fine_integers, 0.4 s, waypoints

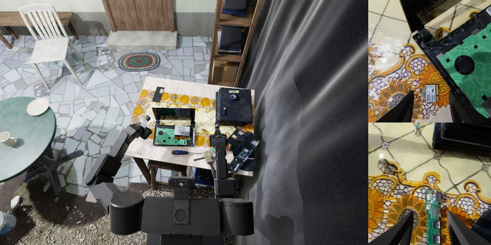R 502 -194 51, 59 -4 -80, 7 -99 10, 42. L 541 242 53, 47 -34 -81, -58 -81 0, 44. Camera -105 -28 1265, 51 3 -86, 4 -100 -2
50151,-19373,5101,29129,1468,9531,4163,54091,24178,5320,26909,-8698,8635,4358

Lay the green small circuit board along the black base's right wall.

50672,-20058,1580,29606,1367,7607,4210,54096,24167,5334,26905,-8704,8636,4384
